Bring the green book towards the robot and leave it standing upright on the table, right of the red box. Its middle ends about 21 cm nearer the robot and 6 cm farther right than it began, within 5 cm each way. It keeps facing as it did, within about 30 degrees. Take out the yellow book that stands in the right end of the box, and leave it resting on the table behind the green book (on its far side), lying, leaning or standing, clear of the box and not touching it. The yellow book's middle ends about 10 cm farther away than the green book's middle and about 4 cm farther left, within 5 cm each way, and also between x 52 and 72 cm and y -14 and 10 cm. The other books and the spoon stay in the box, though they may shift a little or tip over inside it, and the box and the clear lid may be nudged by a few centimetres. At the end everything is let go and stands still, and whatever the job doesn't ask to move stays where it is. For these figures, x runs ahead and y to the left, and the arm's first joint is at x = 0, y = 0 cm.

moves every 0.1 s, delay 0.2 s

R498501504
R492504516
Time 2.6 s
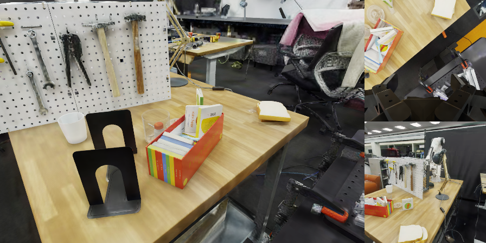C530 R563502375500600499600500502085

R483511533
R473519549
R465529561
R458540569
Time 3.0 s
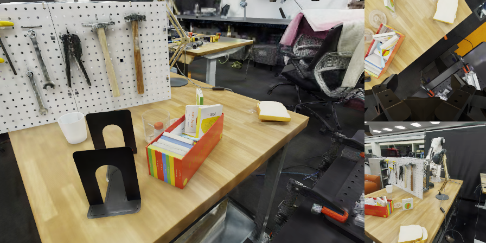C530 R559504383500600499600500502085

R453553572
R448565571500499500500
R447575567
R448582559
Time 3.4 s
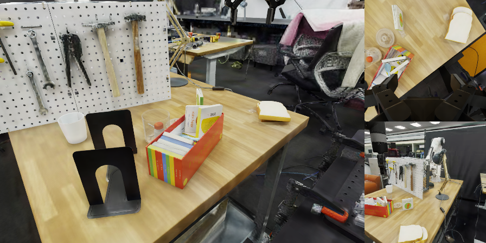C530 R544520409500600500600500502085

R452585549
R457583537
R465574527
R474559517
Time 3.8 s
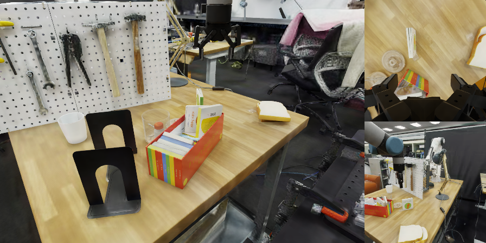C530 R526549431500600500600500503085

R484538509500499500500
R493518502
R498505499
R499502498
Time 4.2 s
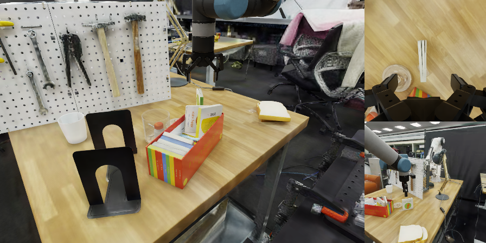C530 R517568437500600500600500503085

R500502498
R500502498
R500501498
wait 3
R499519504
R498553513500498499500
R498567515
R500544510
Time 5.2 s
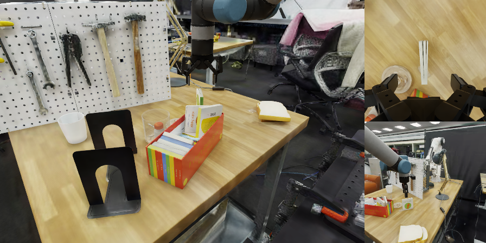C530 R516573438500600500600500504085

R501513504
R501499503
R501499503
R501500502
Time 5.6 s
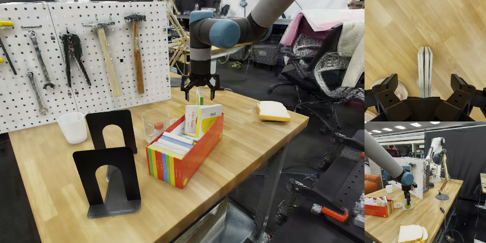C530 R516587441500600500600500506085

hold
hold
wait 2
R500499500500500500460
R500499500500500500460
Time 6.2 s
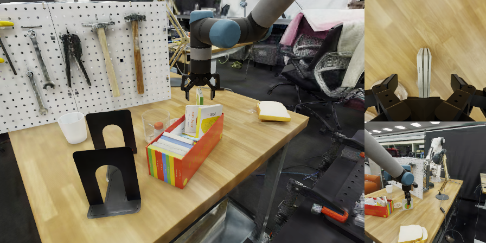C530 R516587441500600500600500506085

R500499500500500500460
R500498500500500501460
R500498500500500501460
R500498500500500500460
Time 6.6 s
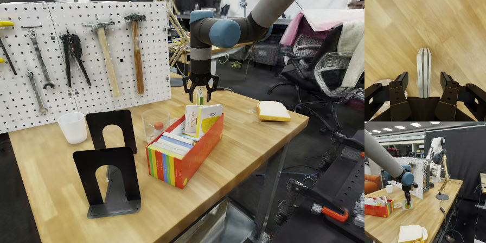C530 R516587441500600500600500506048

R500498500500500500472
R500498500500500500487
R499492499500500500488
R500487499500500500488
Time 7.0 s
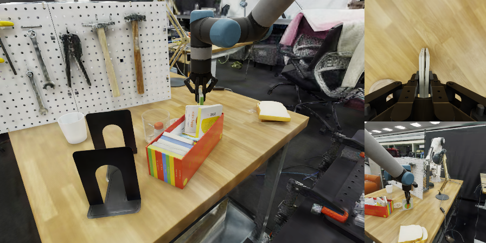C530 R516586441500600500600500506012

R500482500500500500488
R499488500
R499494500
hold
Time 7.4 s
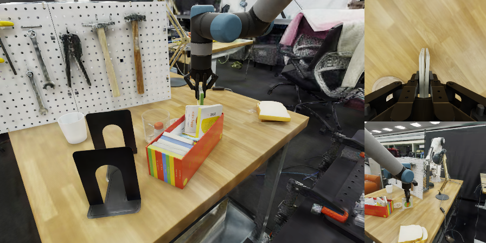C530 R516582441500600500600500505012

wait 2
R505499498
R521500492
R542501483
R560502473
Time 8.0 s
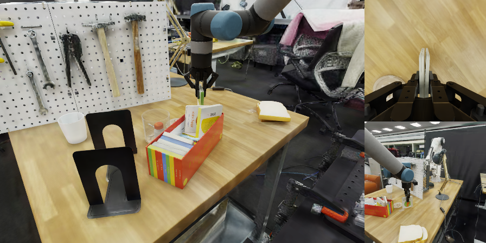C530 R518581441500600500600500506012

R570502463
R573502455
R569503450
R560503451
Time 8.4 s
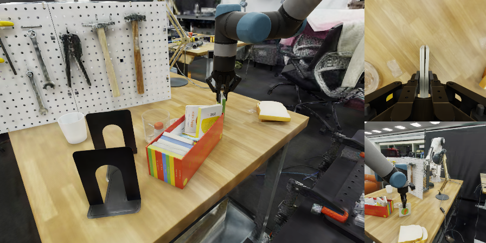C530 R539582429500600500600500506012

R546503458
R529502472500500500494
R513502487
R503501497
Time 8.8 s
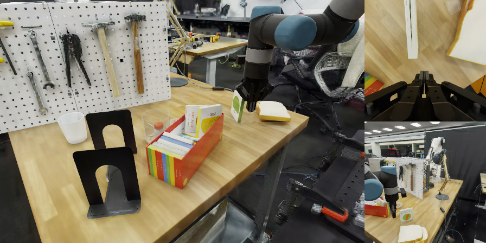C530 R559583413500600500600500506001

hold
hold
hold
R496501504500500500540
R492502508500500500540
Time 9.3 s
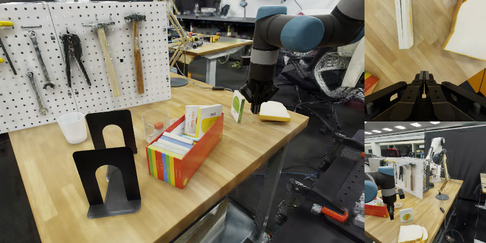C530 R561583411500600500600500506001

R488502510500499500540
R488503510500499500540
R489503511500499500533
R490504512499500500520
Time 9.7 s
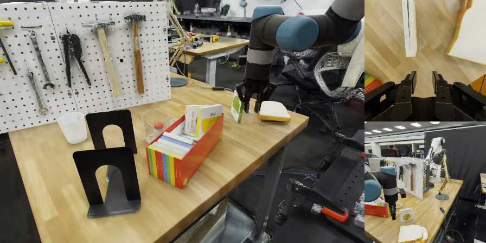C530 R558583414500600500600500506034

R491504512499500500508
R491504512
R493503510
R495503511
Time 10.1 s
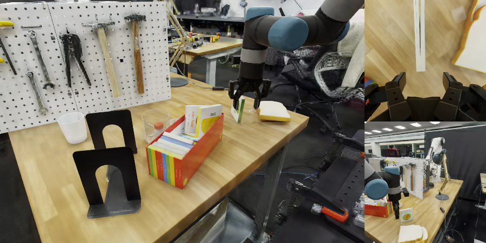C530 R554584418500600500600500506060

R497503512
R498504512
R498504511
R499503510
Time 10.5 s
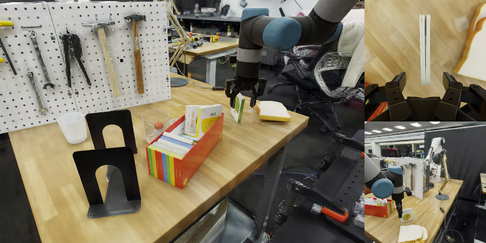C530 R553585423500600500600500506060

R499503510
R500503507
R500503506
R501503506
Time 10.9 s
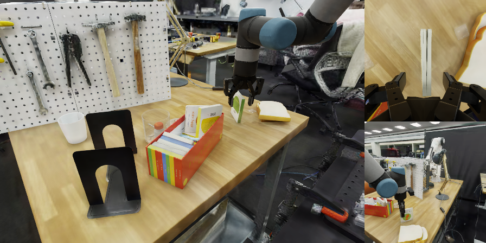C530 R552585427500600500600500507060

R501503507
R501503506
R500502505
R500503505
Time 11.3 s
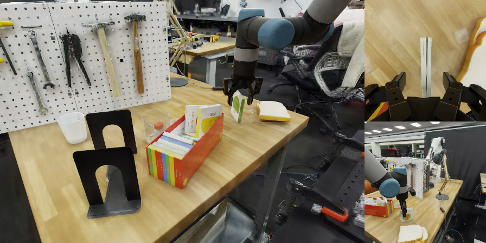C530 R552585429500600500600500507060

R500503504
R501503504
R501502503
R501502503
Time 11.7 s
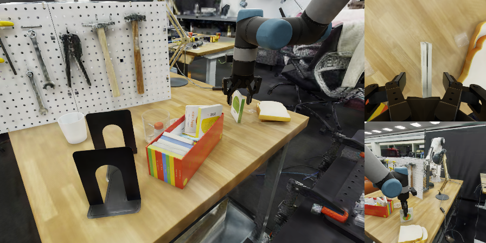C530 R552586431500600500600500507060

R500502503
R501503503
R501503503
R501503502
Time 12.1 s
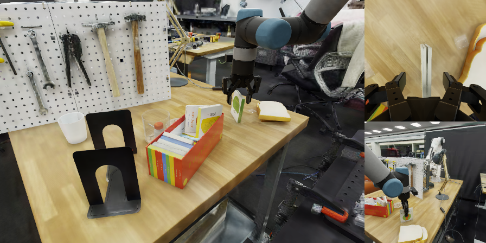C530 R552586432500600500600500507060

R500502503
R500502503
R501502503
R501503502
